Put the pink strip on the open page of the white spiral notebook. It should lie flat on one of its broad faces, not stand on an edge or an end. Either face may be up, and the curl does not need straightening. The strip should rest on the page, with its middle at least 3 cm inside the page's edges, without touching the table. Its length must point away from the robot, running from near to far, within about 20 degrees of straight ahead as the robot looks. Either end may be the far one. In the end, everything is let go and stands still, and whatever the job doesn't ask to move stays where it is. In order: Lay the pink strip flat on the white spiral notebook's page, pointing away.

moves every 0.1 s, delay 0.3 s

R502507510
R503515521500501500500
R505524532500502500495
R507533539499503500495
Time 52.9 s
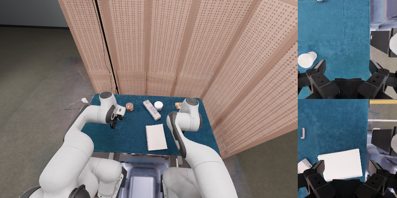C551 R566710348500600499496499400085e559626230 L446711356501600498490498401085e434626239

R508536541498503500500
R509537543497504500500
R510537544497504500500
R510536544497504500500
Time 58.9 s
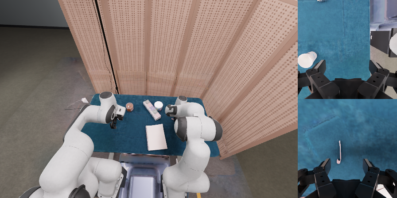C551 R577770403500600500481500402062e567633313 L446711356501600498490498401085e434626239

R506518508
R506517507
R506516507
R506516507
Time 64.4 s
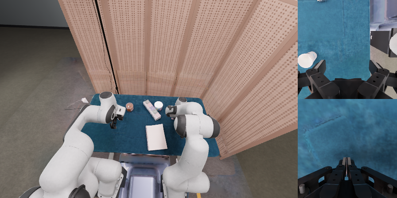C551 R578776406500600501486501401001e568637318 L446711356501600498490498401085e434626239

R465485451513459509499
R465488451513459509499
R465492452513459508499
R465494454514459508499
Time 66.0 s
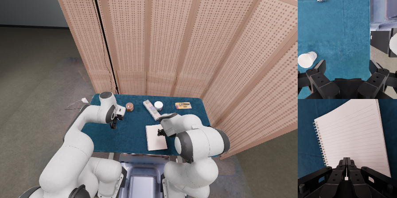C551 R533772358450587504586550488001e562622292 L446711356501600498490498401085e434626239

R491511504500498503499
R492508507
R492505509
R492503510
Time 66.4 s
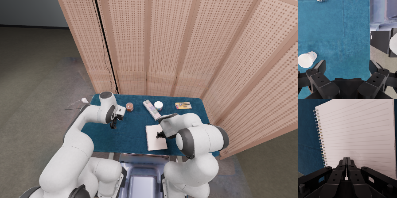C551 R530776353447585501585553497001e564624296 L446711356501600498490498401085e434626239

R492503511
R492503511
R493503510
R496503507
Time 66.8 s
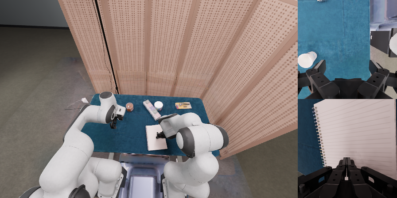C551 R530777353447585500584553498001e565624298 L446711356501600498490498401085e434626239

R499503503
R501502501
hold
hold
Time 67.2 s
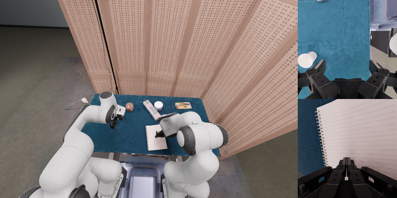C551 R528777355445584501584555499001e566625300 L446711356501600498490498401085e434626239

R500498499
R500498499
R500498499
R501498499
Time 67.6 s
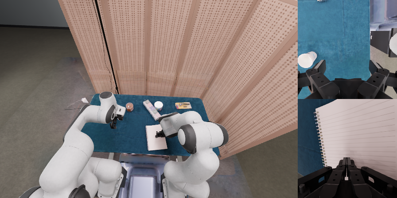C551 R528778355444583501583556498001e567626301 L446711356501600498490498401085e434626239

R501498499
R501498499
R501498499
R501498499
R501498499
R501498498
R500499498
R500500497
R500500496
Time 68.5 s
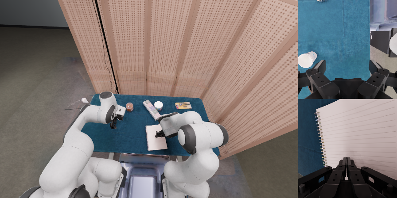C551 R528778356445583501583555499001e567626301 L446711356501600498490498401085e434626239

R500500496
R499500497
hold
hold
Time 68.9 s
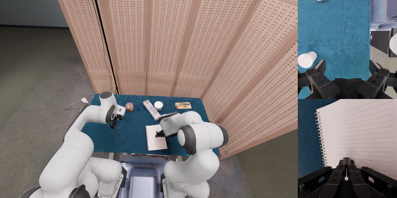C551 R528778356445584501584555499001e567625301 L446711356501600498490498401085e434626239

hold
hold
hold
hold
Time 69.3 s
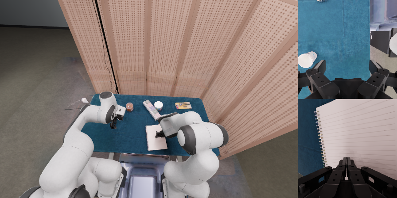C551 R528778355445584501584555499001e566625300 L446711356501600498490498401085e434626239

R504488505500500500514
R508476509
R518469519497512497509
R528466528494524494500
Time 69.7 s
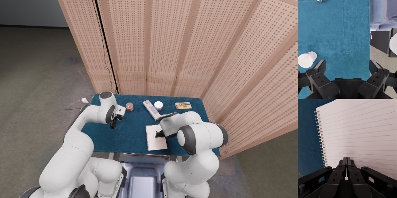C551 R528777355445584501584555498002e566625299 L446711356501600498490498401085e434626239

R536470534491533491504
R539475536489538490507
R541482538488540490512
R541487541489541489507
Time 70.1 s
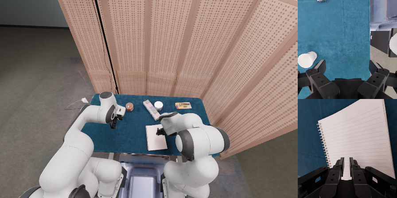C551 R531772359447585503584553489012e563623294 L446711356501600498490498401085e434626239

R541492544489542490513
R541495546489542490507
R540498547489542490513
R538501547489541491507
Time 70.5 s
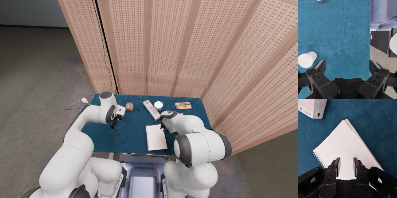C551 R544764370462592511575538446027e561621288 L446711356501600498490498401085e434626239

R527505538492531494506
R526509540493531494507
R529511542492533494507
R534512547490538492513
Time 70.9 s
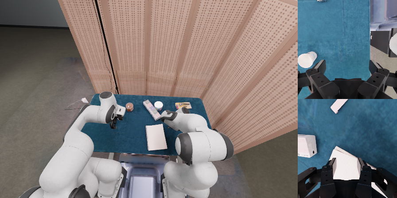C551 R556760380478597513550522417041e563621289 L446711356501600498490498401085e434626239

R537513550489540492507
R534515546489537493510
R531517542490532494500
R523518534492524495506
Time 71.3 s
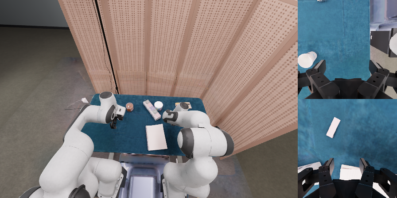C551 R563760387489599511525514404050e566622293 L446711356501600498490498401085e434626239

R517519527493518496500
R511517520495511497500
R508514514496505498500
R506511511498502499500
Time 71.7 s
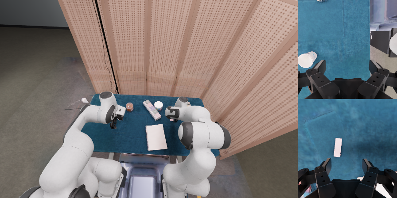C551 R573761397498600504489504401060e568627302 L446711356501600498490498401085e434626239

R506509509
R506508508
R506508508
R505508507
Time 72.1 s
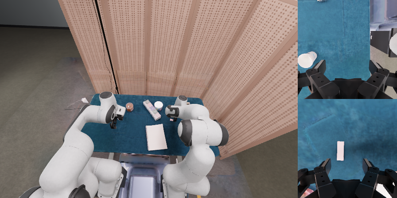C551 R574763400500600502482501402061e569629306 L446711356501600498490498401085e434626239

R503507506
R501504503
hold
hold
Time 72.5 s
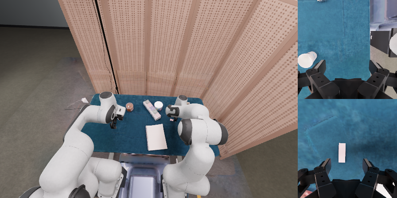C551 R575764401500600501482501402061e569629307 L446711356501600498490498401085e434626239

R499497499
R500497499
R500498498
R500498498
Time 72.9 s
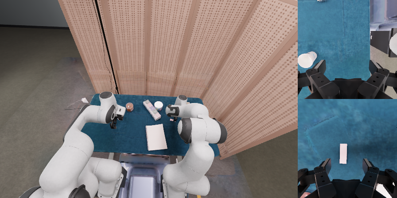C551 R575766402500600500482500402061e570631309 L446711356501600498490498401085e434626239

R500498498
R500498498
R500498498
R500498498
R500498498
R500498498
R500499498
R500499498
R500500497
R500501497
R500501498
hold
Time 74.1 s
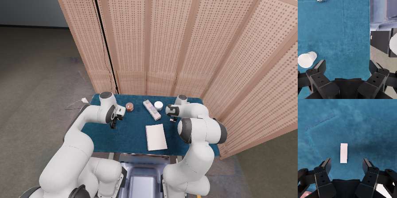C551 R575765402500600500482501402061e570630309 L446711356501600498490498401085e434626239

hold
hold
hold
R499507502
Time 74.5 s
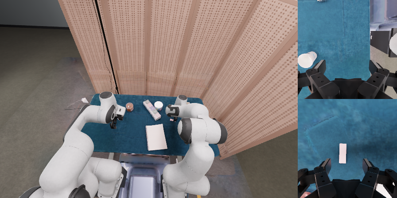C551 R575765401500600500482500402061e570630309 L446711356501600498490498401085e434626239

R497514504500501500500
R496523507500502500493
R494529510500502500493
R494532513501502500494
R496529514
R497526515
R498522516
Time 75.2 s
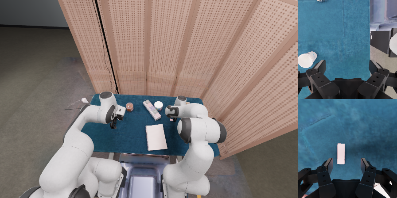C551 R574769401501600499480499402054e570631310 L446711356501600498490498401085e434626239

R499520516
R499519516
R499517516
R499517515
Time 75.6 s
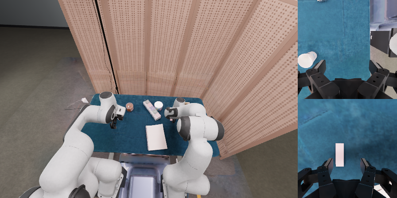C551 R573774400501600499479499402053e570634314 L446711356501600498490498401085e434626239

R499517515
R499516514
R500514514
R500512514
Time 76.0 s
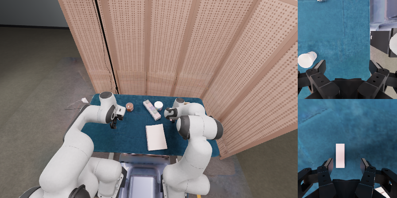C551 R573776401501600499479499402053e570635316 L446711356501600498490498401085e434626239

R500510514
R500509514
R500509514
R500509512
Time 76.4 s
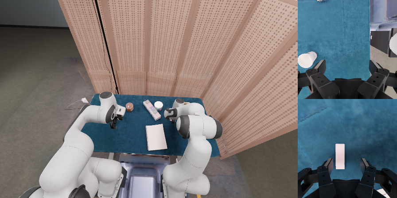C551 R573778401501600499479499402053e570636317 L446711356501600498490498401085e434626239

R500507508
R500504504
hold
hold
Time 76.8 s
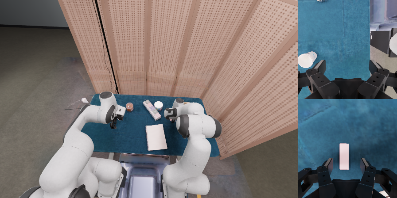C551 R573780404501600500479500402053e570637318 L446711356501600498490498401085e434626239

R500497499
R500497498
R500497498
R500497498
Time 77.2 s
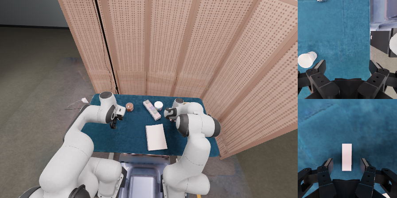C551 R573781405500600500479500402053e571639320 L446711356501600498490498401085e434626239

R500497498
R500497498
R500497498
R500497498
R500498498
R500499497
R499500497
R499500496
R499500496
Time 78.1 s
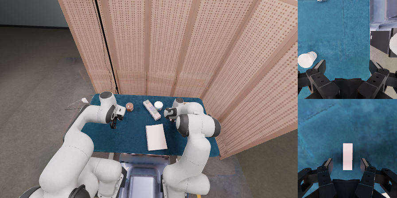C551 R573780405501600501479501402053e571639320 L446711356501600498490498401085e434626239

R500500497
R500500498
hold
hold
hold
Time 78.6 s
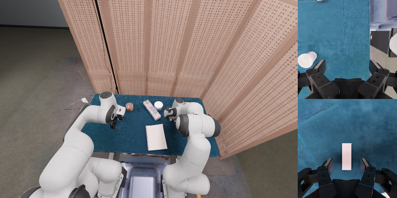C551 R573780405501600500479501402053e571638320 L446711356501600498490498401085e434626239

hold
R501502498
R502504497
R502506497
R502507499
R501508501
R500509502
R500510503
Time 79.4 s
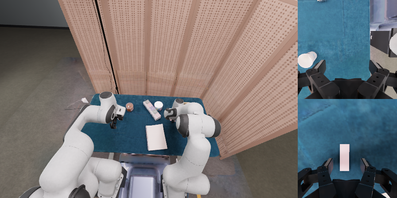C551 R573781404501600500479500402053e571638319 L446711356501600498490498401085e434626239

R500512504
R500513505
R500514506
R500514506
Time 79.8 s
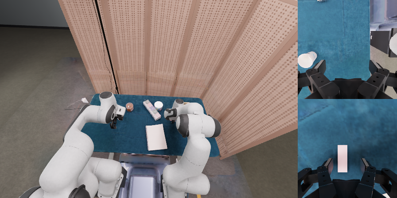C551 R573781403501600499479499402053e571638319 L446711356501600498490498401085e434626239

R499512506
R499511507
R499510507
R500509507
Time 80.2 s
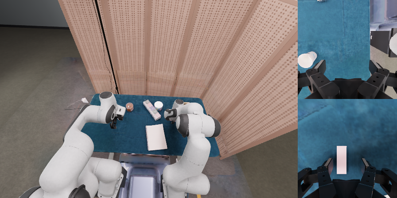C551 R574783402501600499479499402053e571639320 L446711356501600498490498401085e434626239

R500509507
R500508506
R500506505
R500503505
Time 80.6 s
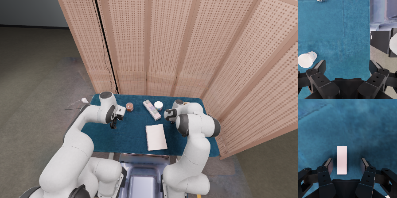C551 R573783403501600499479500402053e571639320 L446711356501600498490498401085e434626239

R500500500
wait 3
R500500500500500500460
R500500500500500500460
R500500500500500500460
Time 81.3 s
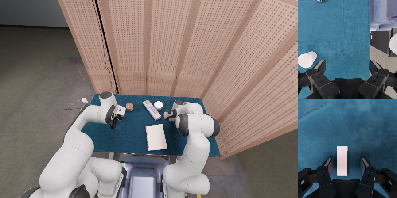C551 R574785403501600500479500402053e571640321 L446711356501600498490498401085e434626239

R500502500500500500460
R501503500500500500466
R501502499500500500475
R502502499500500500484
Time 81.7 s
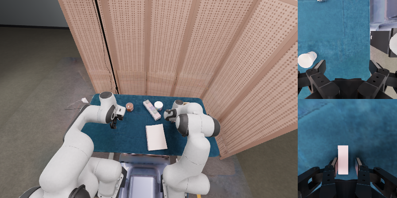C551 R573784403501600500479500402029e571639321 L446711356501600498490498401085e434626239

R502499498500500500493
R502499498
R502499498
R502499498
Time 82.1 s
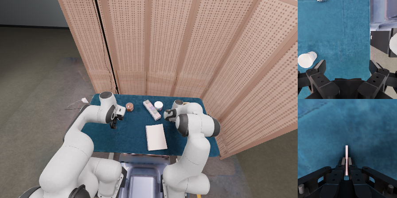C551 R573783403501600500480500402003e570639320 L446711356501600498490498401085e434626239

R502499498
R502499498
R502499498
R502499498
R502499498
R502499498
R502499498
R502499498
R502499498
R502499498
R502499498
R502499498
R501492497
R500485496
R494474488
R488464481
R478458468500488500497
R469456456499475500497
R465460447498464500497
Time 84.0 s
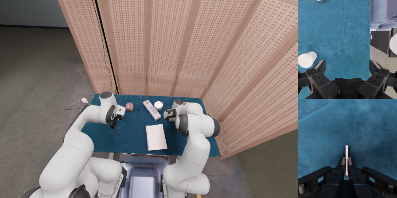C551 R573782403501600501480501402003e570638319 L446711356501600498490498401085e434626239

R465464442497458500497
R468470439497455499497
R470474439497454499497
R471479439498453499497
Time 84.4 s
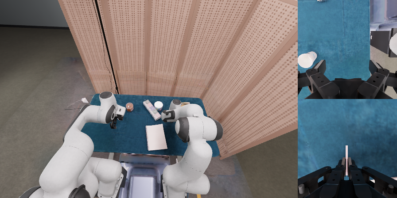C551 R563774397500600503502503400003e567632311 L446711356501600498490498401085e434626239

R472482439498453499497
R472486440499453499497
R472490442499454500497
R472495443500454500497
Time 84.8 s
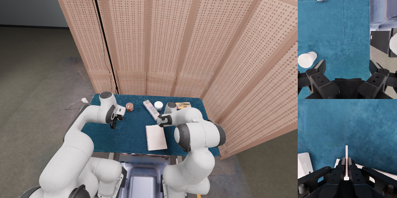C551 R551769384500600501546501411003e563626301 L446711356501600498490498401085e434626239

R471499444500454500497
R472506446500454499497
R473511447500454499497
R480516456500459499497
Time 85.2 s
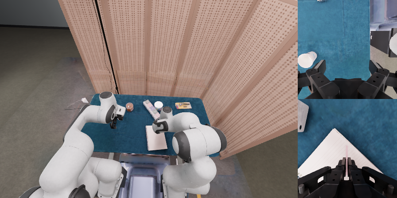C551 R540768371500600501581501441003e559622293 L446711356501600498490498401085e434626239

R487519464500464499497
R495520475500475499497
R499522482499484500497
R501520487499491500497
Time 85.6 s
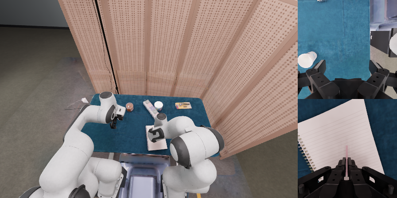C551 R530771359499600501597501476003e556621289 L446711356501600498490498401085e434626239

R503517491498495500497
R504512493
R504507494
R503503496
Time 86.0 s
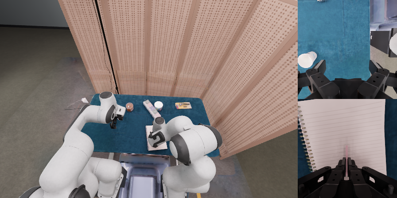C551 R527776354500600502600500498003e556622293 L446711356501600498490498401085e434626239

R503501496
R503501497
R503501497
R503501497
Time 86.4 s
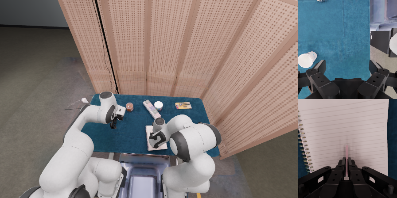C551 R528778354499600501600501499003e556623295 L446711356501600498490498401085e434626239

R503501497
R503501497
R503501497
R502501497
R502500497
R501500498
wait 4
